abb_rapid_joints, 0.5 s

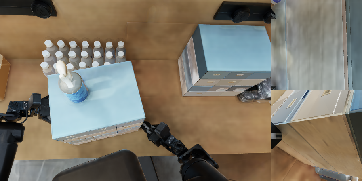R joints 60 -21 -5 -142 -5 18 18, 245 -190 114, 75 44 -50, 51 -86 1, 0. L joints -19 34 -26 -82 8 3 -80, 429 133 112, -9 -85 -51, -99 11 0, 107. Camera 136 -53 944, 32 -18 -93, -31 -95 7
T_ROB_R: MoveAbsJ [59.7,-20.8,-5.4,-142.1,-5.4,18.4,18.0], vmax, fine, tool0;
T_ROB_R: g_MoveTo 0.0;
T_ROB_L: MoveAbsJ [-19.4,34.4,-26.1,-82.3,7.7,2.7,-79.8], vmax, fine, tool0;
T_ROB_L: g_MoveTo 106.6;

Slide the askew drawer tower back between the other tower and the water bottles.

T_ROB_R: MoveAbsJ [72.5,-18.9,-13.2,-139.8,-10.2,5.6,16.8], vmax, fine, tool0;
T_ROB_L: MoveAbsJ [-22.7,29.1,-30.0,-81.5,5.1,4.3,-79.7], vmax, fine, tool0;
